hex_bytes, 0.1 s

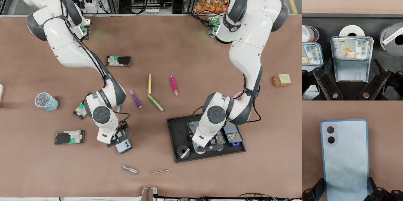R -206 1040 180, -1 100 -2, -88 -2 -47, 77. L 247 1020 138, 2 99 -12, -99 0 -16, 84. Camera 1063, -1 94 34, 100 1 0

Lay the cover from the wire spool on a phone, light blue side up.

7FC80080980080080065E8017FF80A800800800000
